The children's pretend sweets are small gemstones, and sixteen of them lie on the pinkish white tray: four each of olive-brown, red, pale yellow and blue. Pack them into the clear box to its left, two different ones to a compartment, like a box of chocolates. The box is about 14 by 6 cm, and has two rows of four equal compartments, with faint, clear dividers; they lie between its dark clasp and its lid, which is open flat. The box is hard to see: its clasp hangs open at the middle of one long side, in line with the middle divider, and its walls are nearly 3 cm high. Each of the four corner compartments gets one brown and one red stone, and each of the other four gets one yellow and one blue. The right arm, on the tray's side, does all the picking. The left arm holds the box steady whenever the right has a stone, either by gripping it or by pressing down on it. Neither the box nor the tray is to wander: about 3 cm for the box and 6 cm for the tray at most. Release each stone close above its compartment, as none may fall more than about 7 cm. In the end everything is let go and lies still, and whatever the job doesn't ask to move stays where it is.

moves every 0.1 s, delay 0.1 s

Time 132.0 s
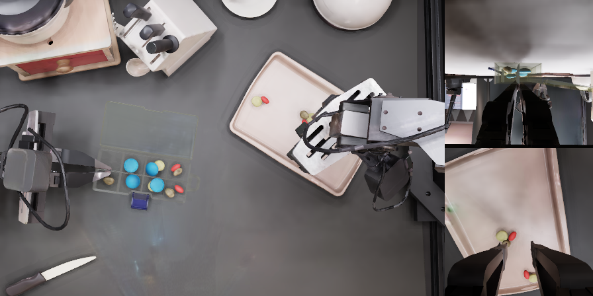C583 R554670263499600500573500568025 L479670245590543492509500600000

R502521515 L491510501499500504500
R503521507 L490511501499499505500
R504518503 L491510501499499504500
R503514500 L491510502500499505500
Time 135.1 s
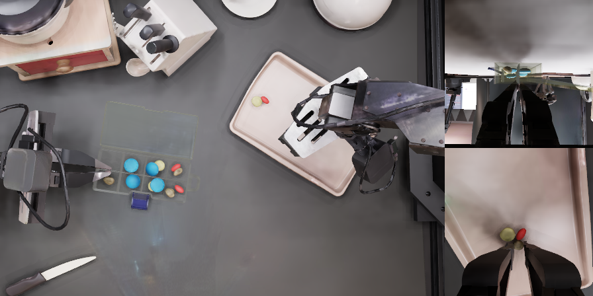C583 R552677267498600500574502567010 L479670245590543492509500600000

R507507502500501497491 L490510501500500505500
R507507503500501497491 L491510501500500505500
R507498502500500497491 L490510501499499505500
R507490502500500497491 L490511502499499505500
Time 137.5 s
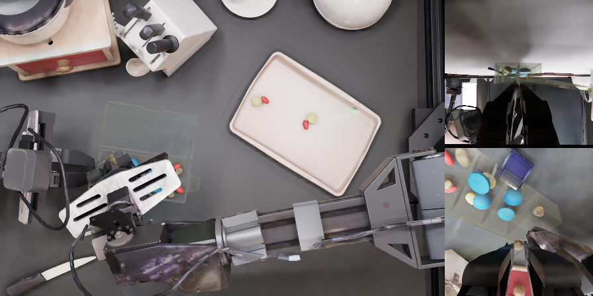C583 R480668250484591538589497545010 L479670245590543492509500600000

R494492495500499503491 L491509501500499504500
R495492495500499503491 L490510502500499505500
R495492495 L491510502499499505500
R495492494 L490510501499500505500
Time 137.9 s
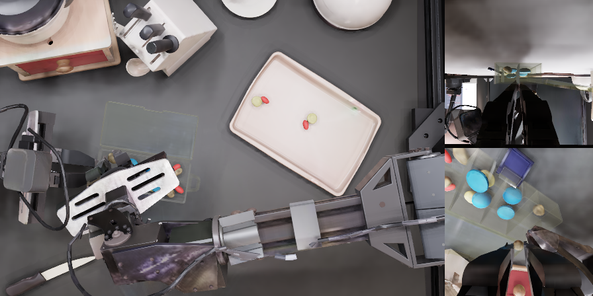C583 R479669250484591538589496545010 L479670245590543492509500600000

R495492495 L490511501500500505500
R495492494 L490511501500499505500
R496493494 L490511501500499505500
R495491493499499503491 L491510502499499504500
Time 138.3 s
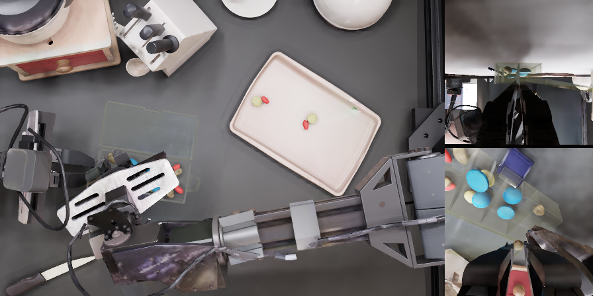C583 R479669250484591538589496545010 L479670245590543492509500600000

R496492494 L490511502499499505500
R496493494 L491510502499499504500
R496493495 L491510501500499504500
R496493496 L491510502500499504500
R496493495 L491510502500499504500
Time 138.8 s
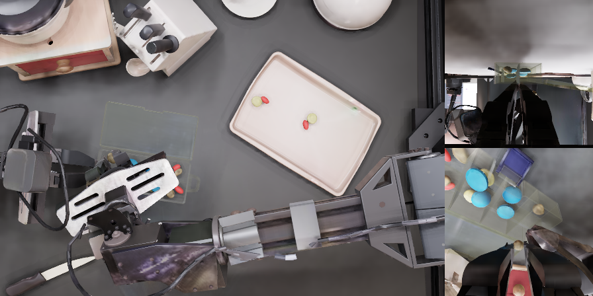C583 R479669250484591538589497545010 L479670245590543492509500600000

R496493495499499502514 L491510502499499505500
R497493495500499502511 L491510502500499505500
R496493495499499502509 L490511502500499505500
R494493493499498503500 L491510501499499504500
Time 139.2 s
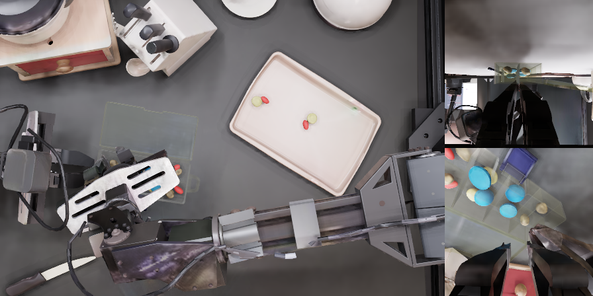C583 R480668251485591539590496544018 L479670245590543492509500600000

R494492492499498503500 L492510502499499504500
R494492492499498503500 L491510502500499504500
R505491493499499503500 L491510502500499504500
R516489494499499503500 L491509502500499504500
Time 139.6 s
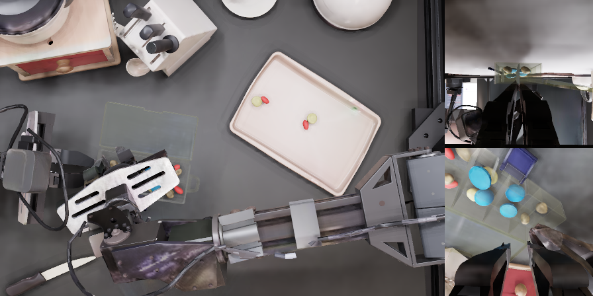C583 R480669251485591539589496544018 L479670245590543492509500600000

R534486494496502502500 L491510502499499505500
R546480499494506502500 L491510502499499505500
R558481502492510501500 L491511501500499505500
R565487503491512500500 L492510502500500505500
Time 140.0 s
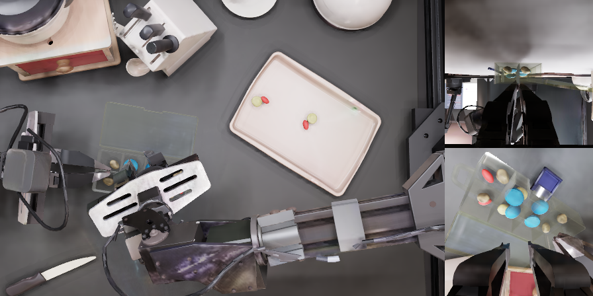C583 R492667249486593535591498541020 L479670245590543492509500600000

R569493505490514500500 L491511502500499505500
R570497506490515500500 L491510502499499505500
R571499507490516499500 L491510502499499505500
R572502507489516498500 L491511502500499505500
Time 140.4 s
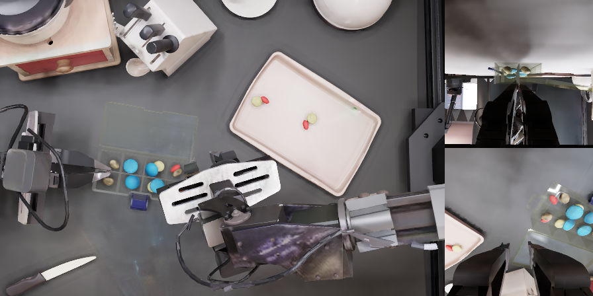C583 R515665249491596526597502526020 L479670245590543492509500600000

R571503507488516499500 L491511502500499504500
R571505507488517499500 L491510502499499504500
R565508506489517498500 L492509502499499504500
R559511504490516498500 L491510502499499505500
